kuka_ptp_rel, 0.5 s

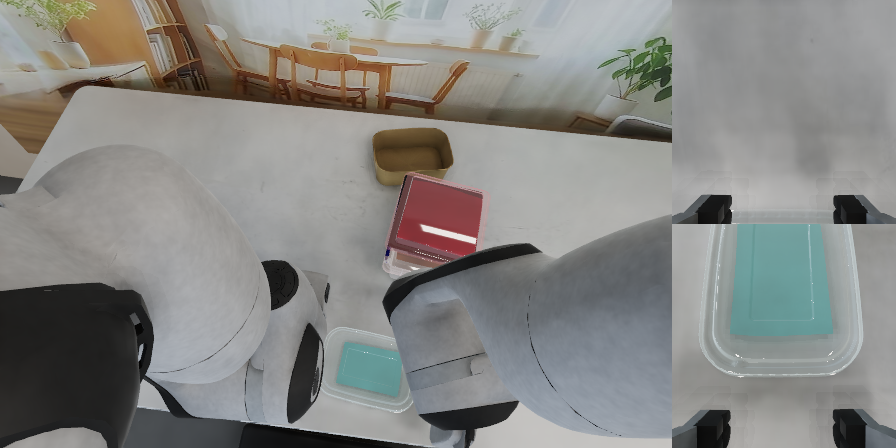R joints -9 13 30 -162 87 174 -107, 288 -148 33, 2 23 -97, 100 -8 0, 55. L joints -3 16 -28 -163 -33 181 -37, 304 64 30, 0 -13 -99, 100 -7 1, 54. Camera 137 2 768, 49 7 -87, 16 -99 1

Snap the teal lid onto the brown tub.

R: PTP_REL {A1 0.33, A2 -0.08, A3 -0.24, A4 0.01, A5 -0.28, A6 -0.07, A7 0.35}
L: GRIP(54.7)
